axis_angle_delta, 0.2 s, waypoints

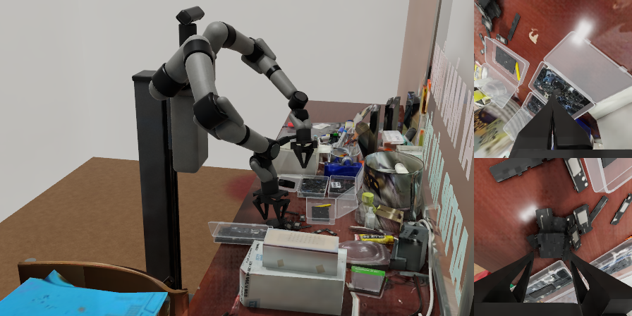R 355 -179 33, 13 -6 -99, 85 -50 14, 61. L 424 152 99, 9 -37 -93, -52 78 -36, 0. Base. Camera 564 -1764 824, -19 92 -34, 98 20 0

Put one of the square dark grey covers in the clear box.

right position: -0.1 0.0 -0.1; rotation: 0.42 0.91 0.07 0.2; gripper: 6.1
left position: 0.0 0.0 0.0; rotation: 0.45 -0.42 0.79 0.1
base: 0.0 0.0 0.0
